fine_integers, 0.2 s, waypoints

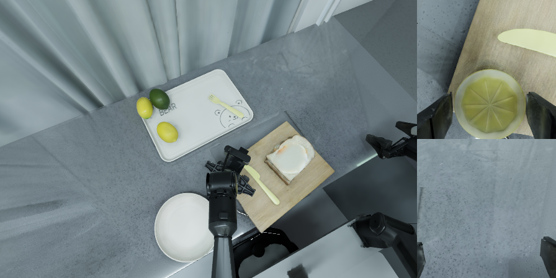R 251 -380 153, 82 -5 -57, -6 -100 0, 99. L 347 68 62, 16 -30 -94, -85 -52 2, 56. Camera 251 194 763, 32 -15 -94, -44 -90 0
25121,-38020,15273,27552,-848,14396,9856,34690,6829,6155,25579,-14227,4301,5638

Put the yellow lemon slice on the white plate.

25120,-38013,15284,27538,-835,14407,9940,34171,7934,6131,25640,-14148,4289,5156
